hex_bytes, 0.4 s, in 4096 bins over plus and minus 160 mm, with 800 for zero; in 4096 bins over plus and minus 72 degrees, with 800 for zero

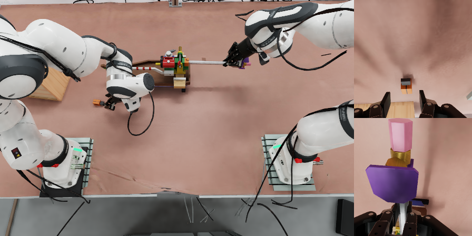R 234 862 633, -53 85 3, -2 3 -100, 17. L -358 968 484, -71 70 11, -16 0 -99, 50. Camera 1027, 0 93 37, 100 0 0

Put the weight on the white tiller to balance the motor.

800800800800800800FF08057FB81B800800800703
